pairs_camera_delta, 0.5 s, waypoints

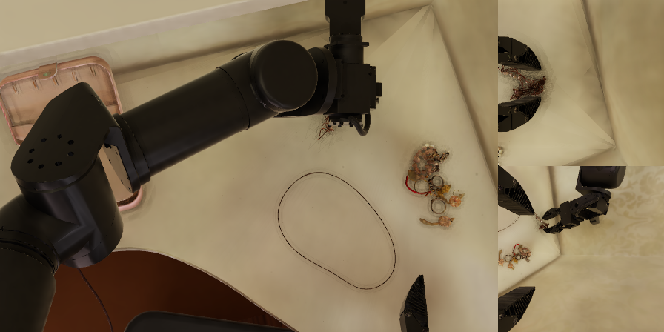R 252 120 873, -1 -88 48, 100 0 1, 105. L 137 -100 1093, 12 -1 99, 99 0 -12, 42. Camera 1076, 0 -21 -98

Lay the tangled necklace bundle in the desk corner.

L: position x=+1 y=+0 z=+0 rotation rx=+0.5 ry=-0.1 rz=+0.1 grip=+19
